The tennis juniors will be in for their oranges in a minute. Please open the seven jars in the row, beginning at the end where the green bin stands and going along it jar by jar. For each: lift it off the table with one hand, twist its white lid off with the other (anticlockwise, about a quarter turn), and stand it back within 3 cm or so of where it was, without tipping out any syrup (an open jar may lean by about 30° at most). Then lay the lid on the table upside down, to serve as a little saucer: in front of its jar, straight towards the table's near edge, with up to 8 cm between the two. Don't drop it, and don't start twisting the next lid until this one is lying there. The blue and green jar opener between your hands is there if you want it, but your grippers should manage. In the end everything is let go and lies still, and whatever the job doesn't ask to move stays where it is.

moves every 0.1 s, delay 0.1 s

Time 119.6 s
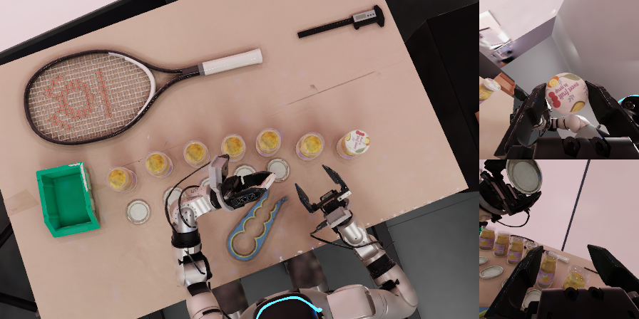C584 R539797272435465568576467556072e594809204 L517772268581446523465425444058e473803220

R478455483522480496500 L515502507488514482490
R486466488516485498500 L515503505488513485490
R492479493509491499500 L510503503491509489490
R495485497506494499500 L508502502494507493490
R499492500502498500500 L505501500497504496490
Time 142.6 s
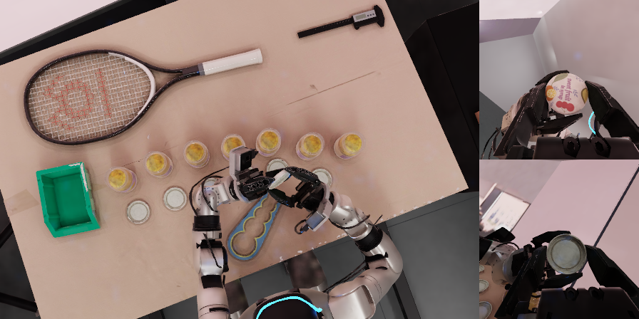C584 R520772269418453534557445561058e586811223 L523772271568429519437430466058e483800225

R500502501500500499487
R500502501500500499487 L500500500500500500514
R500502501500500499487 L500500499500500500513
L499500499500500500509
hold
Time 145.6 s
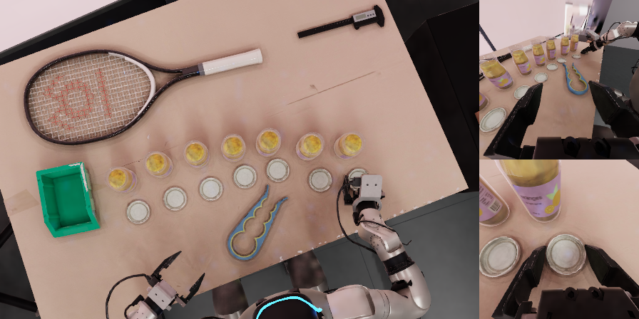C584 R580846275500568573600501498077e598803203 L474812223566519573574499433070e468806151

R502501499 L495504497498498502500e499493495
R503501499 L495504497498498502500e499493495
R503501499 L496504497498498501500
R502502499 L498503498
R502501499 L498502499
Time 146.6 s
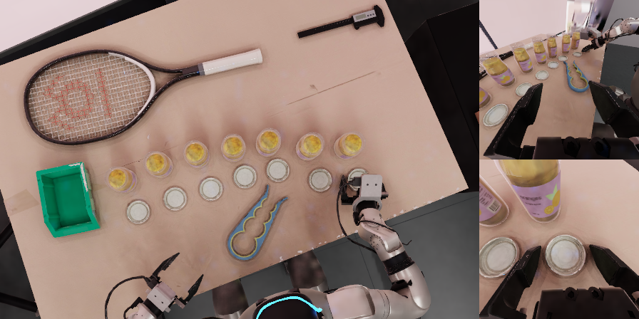C584 R580846275501568574600501498078e599802203 L473813222564520574575500434070e468805150

R500489499
R500477499
R498464498503500501500
R497457499507499502500
R501466488515499502500
R504471482524499502500
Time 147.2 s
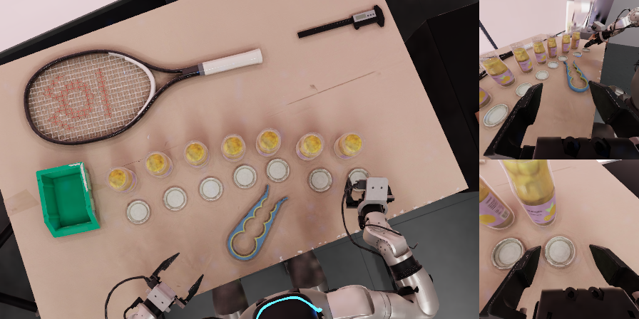C584 R582838272502567574600499498078e600798199 L473813222565520574575500434070e468805150

R506475478530499500500
R505471483533498498500
R500477488526497498500
R497485490518496499500
R496491496509497499500
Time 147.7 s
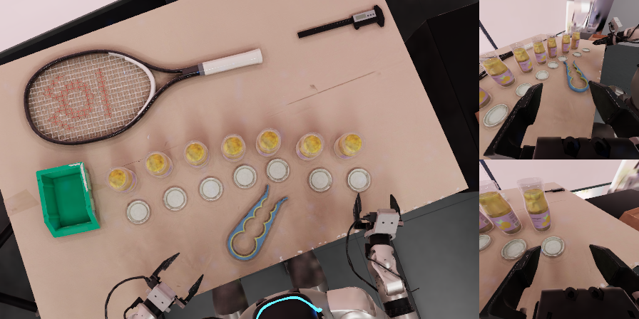C584 R586830262503536593600501497078e593799178 L473813222565520574575500434070e468805150

R496495498505498500500
R495496500
R496497500
R497498500
R497499500
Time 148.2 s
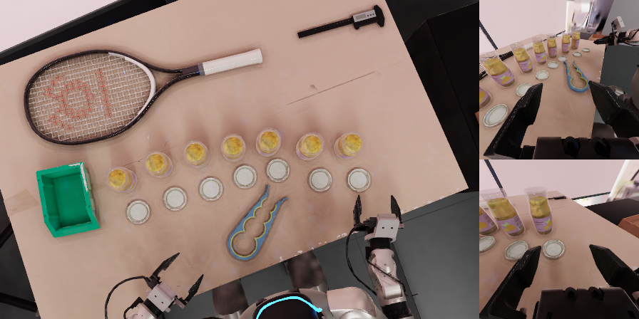C584 R586829262502533595600500498078e592799176 L473812222565520574575500434070e468805150

R497499500
R498499500
hold
hold
hold
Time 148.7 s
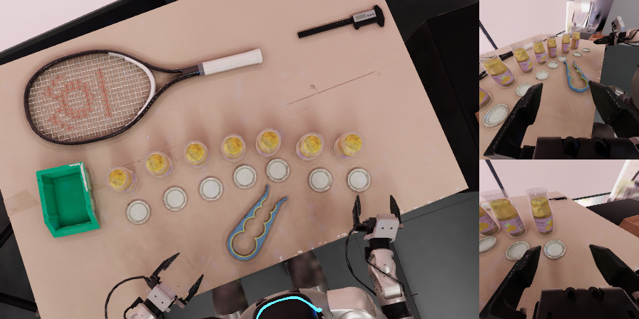C584 R585829262502532595600501498078e592799176 L473812222565520574575500434070e468805150

hold
hold
hold
hold
hold
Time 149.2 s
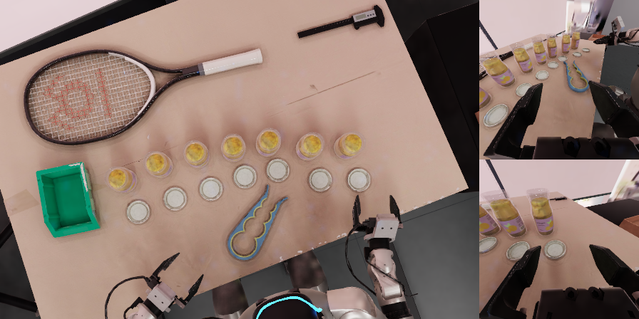C584 R585829262501532595600501498078e592799176 L473812222565520574575500434070e468805150

hold
hold
hold
hold
hold
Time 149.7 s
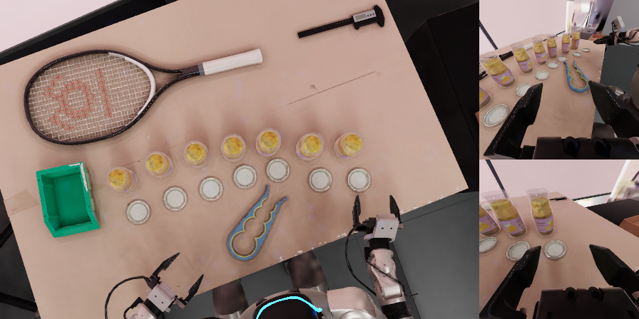C584 R585829262501532595600501498078e592799176 L473812222565520574575500434070e468805150

done
